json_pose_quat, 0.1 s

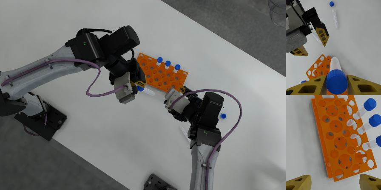R 337 -118 136, 27 63 -73, 95 -6 30, 51. L 283 12 243, -9 -72 -69, -77 48 -41, 20. Camera 211 -50 971, 8 5 -100, 55 -84 0
{"right": {"position": [0.337, -0.118, 0.136], "rotation": [0.128, -0.641, -0.674, -0.342], "gripper": 0.051}, "left": {"position": [0.283, 0.012, 0.243], "rotation": [0.206, 0.380, -0.836, 0.338], "gripper": 0.020}}

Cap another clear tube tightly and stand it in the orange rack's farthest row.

{"right": {"position": [0.358, -0.154, 0.122], "rotation": [0.079, -0.663, -0.692, -0.276], "gripper": 0.052}, "left": {"position": [0.317, 0.022, 0.239], "rotation": [0.176, 0.472, -0.807, 0.309], "gripper": 0.008}}
